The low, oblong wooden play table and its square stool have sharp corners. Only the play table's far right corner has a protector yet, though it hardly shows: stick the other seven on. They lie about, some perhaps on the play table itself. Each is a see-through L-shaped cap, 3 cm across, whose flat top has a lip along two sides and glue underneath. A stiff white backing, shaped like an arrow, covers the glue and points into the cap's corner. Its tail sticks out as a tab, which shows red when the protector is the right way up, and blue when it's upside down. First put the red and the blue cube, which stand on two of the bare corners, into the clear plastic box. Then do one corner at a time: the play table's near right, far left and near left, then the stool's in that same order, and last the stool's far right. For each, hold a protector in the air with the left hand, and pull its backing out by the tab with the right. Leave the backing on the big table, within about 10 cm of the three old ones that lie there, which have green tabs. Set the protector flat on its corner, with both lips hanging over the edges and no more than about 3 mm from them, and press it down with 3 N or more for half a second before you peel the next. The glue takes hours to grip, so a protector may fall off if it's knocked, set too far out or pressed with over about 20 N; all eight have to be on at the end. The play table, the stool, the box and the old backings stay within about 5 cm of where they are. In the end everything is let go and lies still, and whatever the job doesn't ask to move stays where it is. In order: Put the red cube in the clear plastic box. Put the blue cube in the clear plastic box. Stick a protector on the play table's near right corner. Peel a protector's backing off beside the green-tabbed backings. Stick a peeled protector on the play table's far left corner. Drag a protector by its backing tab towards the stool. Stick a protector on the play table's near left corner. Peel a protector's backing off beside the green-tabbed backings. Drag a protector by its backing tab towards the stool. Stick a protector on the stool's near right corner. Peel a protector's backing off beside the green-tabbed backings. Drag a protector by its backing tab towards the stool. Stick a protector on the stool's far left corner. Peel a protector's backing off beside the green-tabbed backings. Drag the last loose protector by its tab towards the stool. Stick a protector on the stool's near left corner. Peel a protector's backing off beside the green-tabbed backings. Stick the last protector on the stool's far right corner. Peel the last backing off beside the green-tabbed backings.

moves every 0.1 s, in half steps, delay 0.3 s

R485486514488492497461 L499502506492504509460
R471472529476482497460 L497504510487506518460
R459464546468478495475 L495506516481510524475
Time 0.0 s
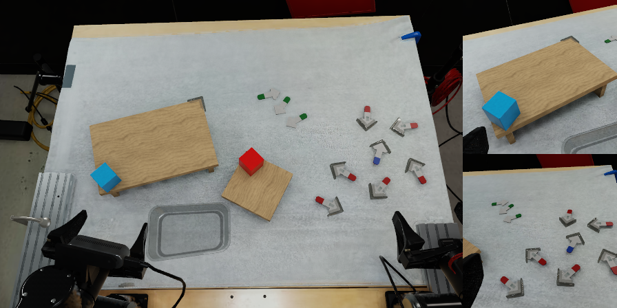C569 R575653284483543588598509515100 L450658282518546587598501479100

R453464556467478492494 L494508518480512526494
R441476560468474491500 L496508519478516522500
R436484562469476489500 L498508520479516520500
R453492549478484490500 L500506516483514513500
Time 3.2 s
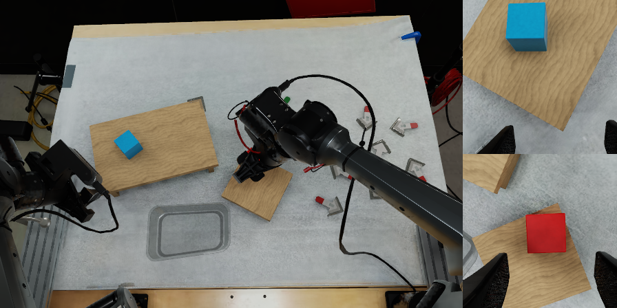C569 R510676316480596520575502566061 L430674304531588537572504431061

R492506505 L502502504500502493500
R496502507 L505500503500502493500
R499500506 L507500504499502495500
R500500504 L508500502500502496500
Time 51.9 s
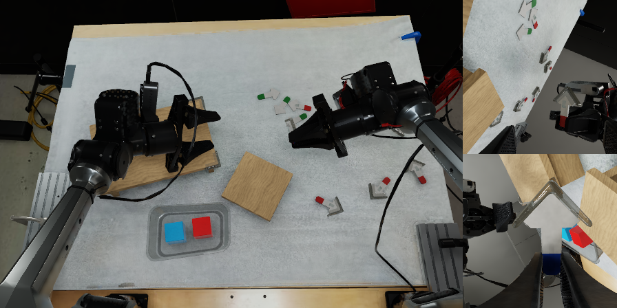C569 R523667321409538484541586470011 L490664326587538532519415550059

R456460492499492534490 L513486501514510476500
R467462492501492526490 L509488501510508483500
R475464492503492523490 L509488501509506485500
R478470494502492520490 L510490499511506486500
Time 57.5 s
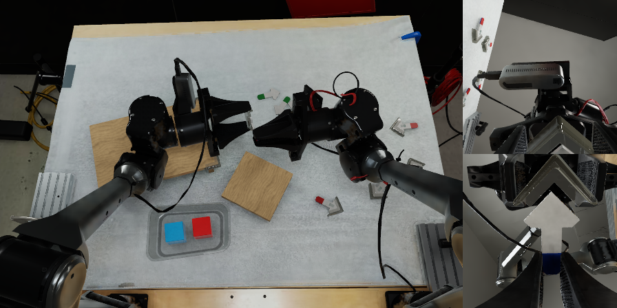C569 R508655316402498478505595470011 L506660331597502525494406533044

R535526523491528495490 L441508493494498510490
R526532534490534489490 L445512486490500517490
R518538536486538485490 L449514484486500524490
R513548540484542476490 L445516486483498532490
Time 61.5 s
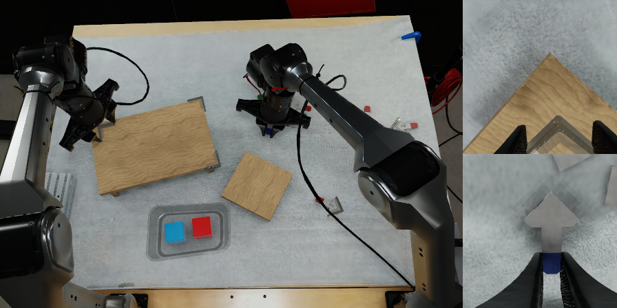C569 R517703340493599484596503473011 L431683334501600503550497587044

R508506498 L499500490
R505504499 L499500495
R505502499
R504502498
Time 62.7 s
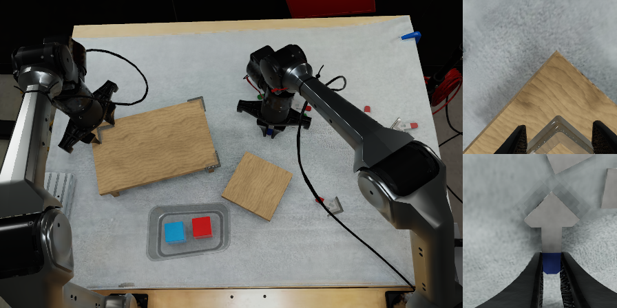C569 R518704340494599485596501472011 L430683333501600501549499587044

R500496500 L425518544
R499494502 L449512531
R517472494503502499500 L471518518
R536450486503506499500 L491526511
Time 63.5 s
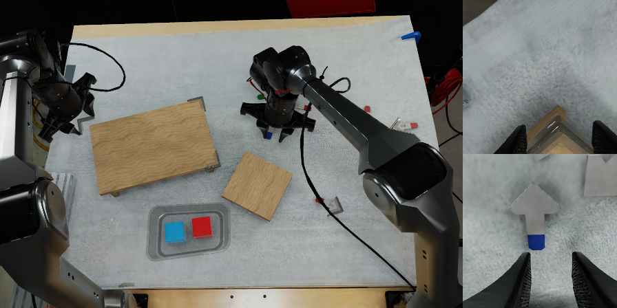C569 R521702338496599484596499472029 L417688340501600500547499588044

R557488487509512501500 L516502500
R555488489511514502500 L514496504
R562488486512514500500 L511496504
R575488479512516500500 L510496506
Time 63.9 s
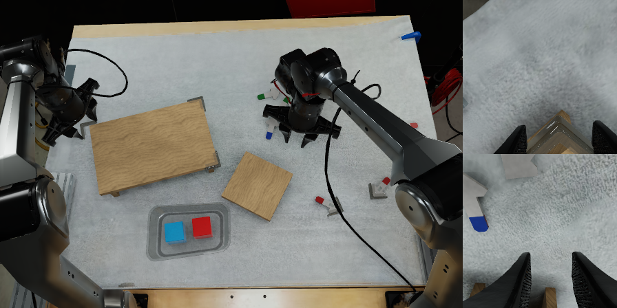C569 R533697332497599484593497465029 L418691339501600499547500588044

R555488489512514500500 L510496506
R555488489512514500500 L510496506
R562488486512514500500 L509496505
R575488479512516500500 L505496503
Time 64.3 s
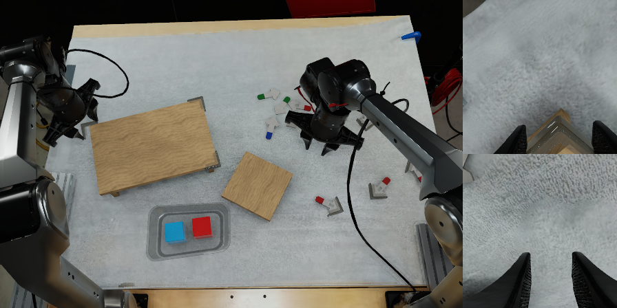C569 R544696328497599487590497457029 L418691339501600499548500588044

R558488488510512499500 L501496503
R558490488510512499500
R562490486512512500500
R575490479513514498500
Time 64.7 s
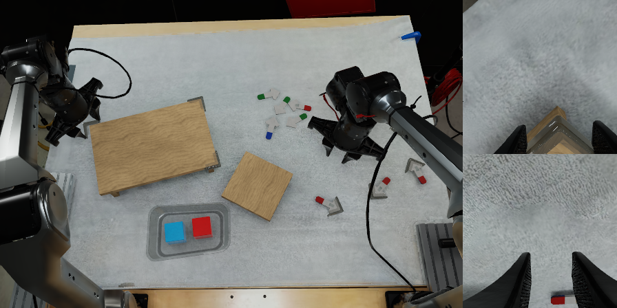C569 R554696323498599490586497449029 L419691340501600500549499587044

R554490488510510499500
R552490491510508499500
R552492491510508499500
R554492488512508500500
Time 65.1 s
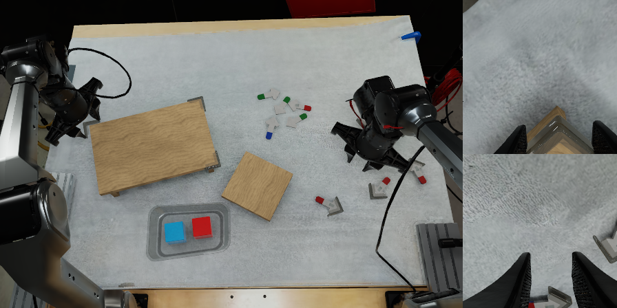C569 R565695319498600493582497442029 L419691340501600500549499587044

R535492495510504499500
R529494498510504499500
R528494500508502498500
R529496498507504500500
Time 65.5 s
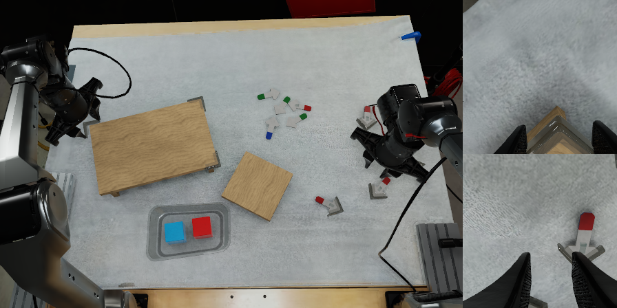C569 R573695315499600495578498437029 L419691340501600500549499587044

R526496499507502500500
R520494502507502500500
R514498504509500501500
R513502505510500499500
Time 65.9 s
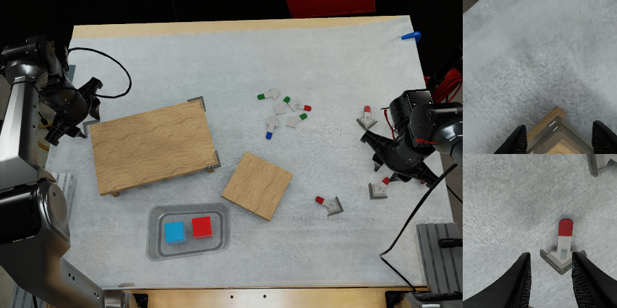C569 R577695314499600496576498435029 L419691340501600501549499587044

R513504505508502498500
R513504505507502500500
R512502507507502500500
R507498509507500500500
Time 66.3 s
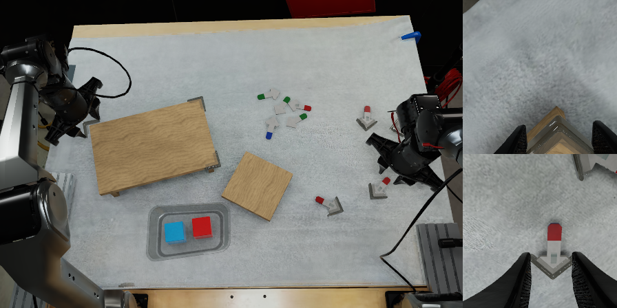C569 R580696313500600497575498434029 L419690340501600501549499587044

R504496509507498500500
R504494509507498500500
R502494508507498500500
R502494508507498500500
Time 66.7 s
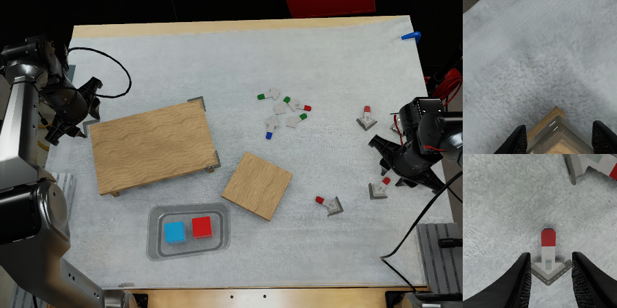C569 R581697312500600497574498432029 L419690340501600501549499587044

R502494508
R501496505
hold
hold
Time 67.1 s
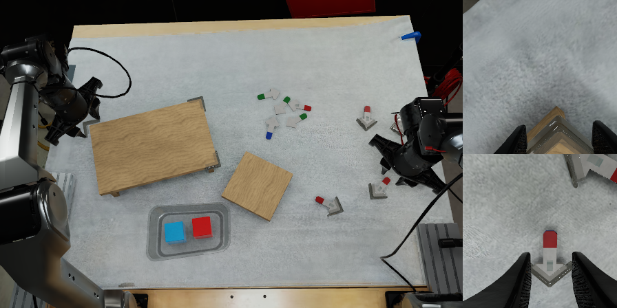C569 R581697313500600500574500433029 L419690340501600501549499587044

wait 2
R503526499500502500500 L506500497
R503548499500504500500 L514502496
R504546498 L514502496
R502544497 L520506493
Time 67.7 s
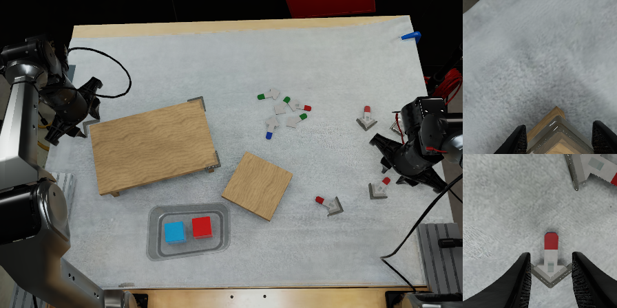C569 R581697313500600501574500433029 L419690340501600501549499587044

R501540498 L527508490
R499536497 L524508491
R500530496 L516508496
R500520496 L511512497
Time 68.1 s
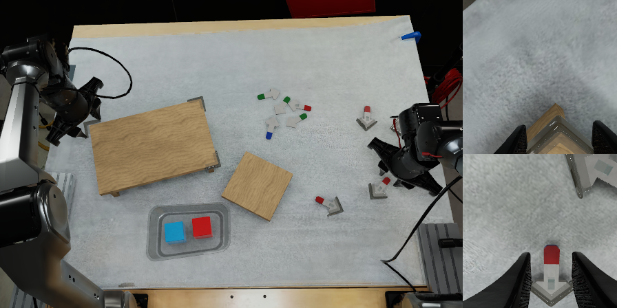C569 R582702314500600502574501432029 L420690339501600501548499587044

R500514496 L512516495
R500512496 L511524493494502499490
R499512495495502501500 L512528491491502499490
R499512495495502501500 L512530488489502498490
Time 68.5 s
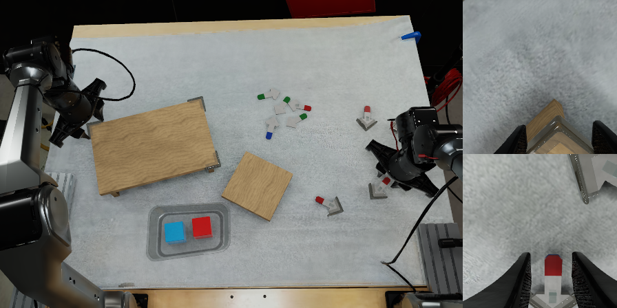C569 R582705314500600503574502432029 L421690339500600502548498588044

R500508496 L514534485488502497490
R499504497 L515538483486502496490
L516544481484502495490
L516546481483502497490
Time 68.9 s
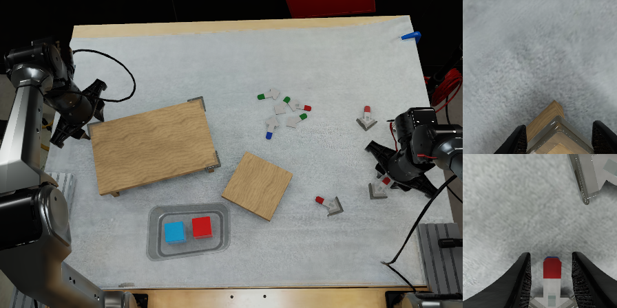C569 R582706313500600501574501432029 L421691339500600502548498588044

L516546481483502497490
L514546480483502497490
L516546481484502495490
L516544481484502495490
L516544481484502495490
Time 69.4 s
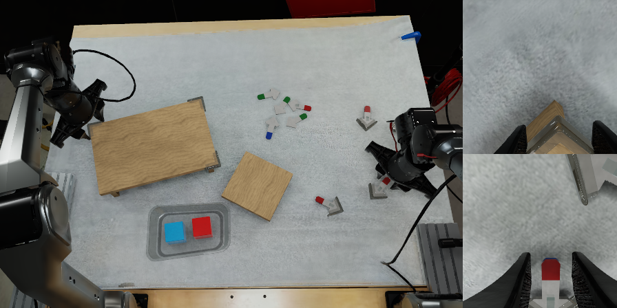C569 R582707313500600501573500432029 L421691339500600501548499588044

L516546481486502496490
L514544480485502498490
L514546480485502498490
L514546480485502498490
L516546481484502495490
L516546481484502495490
L516544481486502496490
R500500500500500500472 L513518489492502498517
R500500500500500500472 L511492497500502500517
R500500500500500500486 L511490497500502500515
R500500500500500500490 L509488496
R500498500500500500490 L527470486498506499500
R500498500500500500490 L545452475498510499500
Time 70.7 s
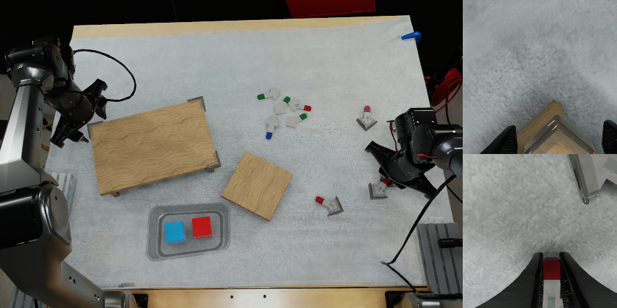C569 R582707313500600501573501432011 L422691339500600501549499587059

L550450474498510499500
R486474492 L562470467497520501500
R473452482 L573490459496528500500
R469446482 L568502459496530500500
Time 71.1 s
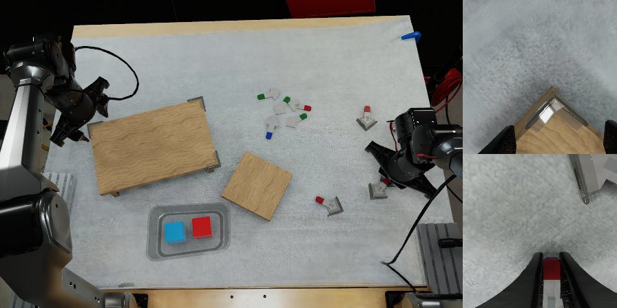C569 R582707313500600501573501432011 L425686337500600502551498586060

R453456477503502499490 L571508458496532500500
R439472469 L571510458496534500500
R436482467 L568510464497532501500
R436490460503504499490 L571510463497534501500
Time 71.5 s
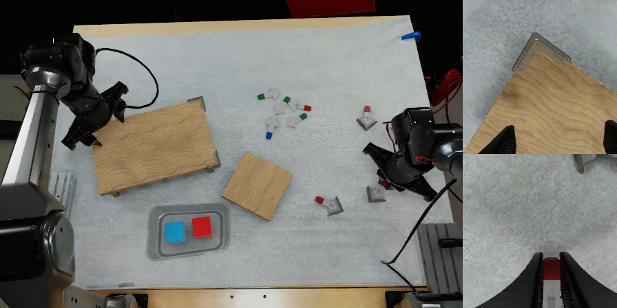C569 R578702310500600499573499431011 L435682332501600502561498579060

R433494456 L572510461499536502500
R438496459 L568510464500534500500
R437496458 L568510464500534500500
R435496457503504499490 L571510463500534500500
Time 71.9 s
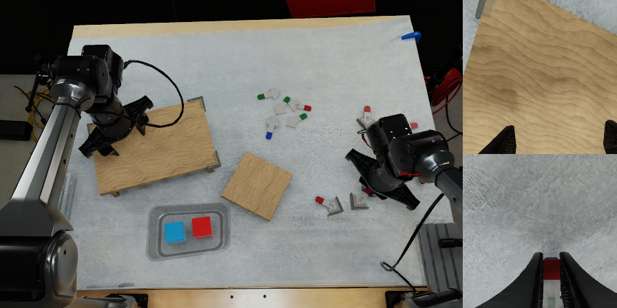C569 R567699305499600499572500431011 L446682326501600500574499567060

R440496460 L566510463497532501500
R442498464 L570510460497534501500
R442500464 L574510458499538502500
R453500470504504498490 L566510463500534500500
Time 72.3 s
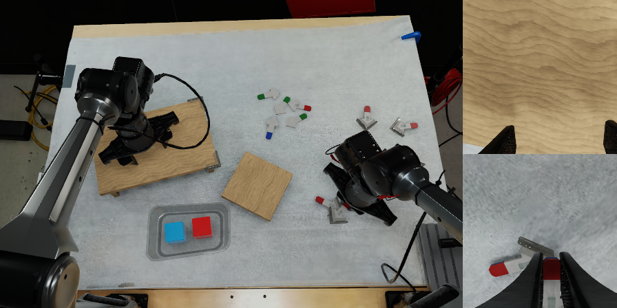C569 R556699297499600499571500430011 L457683321501600501585499553060

R459504476 L567510461500534500500
R459510478 L571510458500536500500
R465510484 L565510461499532502500
R473516491 L566510460499534502500
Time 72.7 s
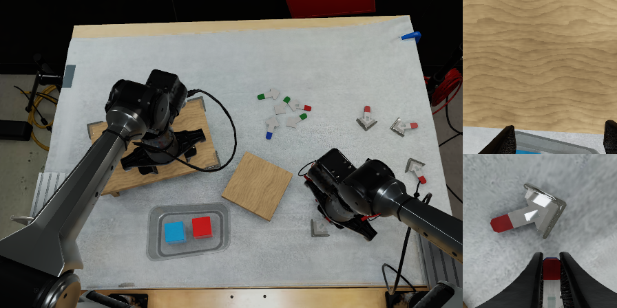C569 R547699291499600498570499429011 L468684315501600501593499536060

R479520497 L563510460499532502500
R482522499 L562510462497532501500
R491516499 L541510473497522501500
R497514501 L534510478497518501500
